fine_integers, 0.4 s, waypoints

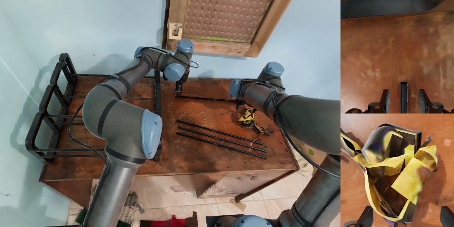R 579 -526 36, -1 0 -100, 30 95 0, 87. L 698 -161 37, -1 0 -100, 100 -9 -1, 40. Camera 4 8 856, 56 -12 -82, -7 -99 10
57915,-52589,3642,-4799,-30973,-18,8707,69778,-16067,3688,-23124,-21163,13,4030

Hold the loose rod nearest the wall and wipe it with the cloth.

57895,-52586,9401,-4800,-30978,-18,8760,68993,-17745,11155,-23161,-21176,-10,3965
